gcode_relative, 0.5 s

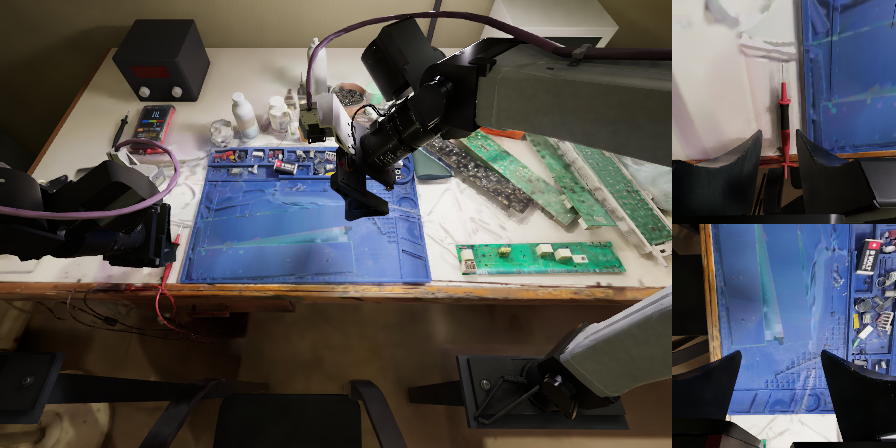R 273 -139 119, 0 66 -75, 100 -1 -1, 87. L 201 191 31, 47 -2 -88, -7 -100 -1, 36. Camera -19 -122 524, 49 1 -87, 1 -100 0

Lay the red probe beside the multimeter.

T1 G91 G1 X0.0 Y0.0 Z0.0 A0.0 B0.0 C0.0 S87.0
T2 G91 G1 X-1.7 Y-1.7 Z-12.1 A0.0 B-0.3 C0.5 S36.5
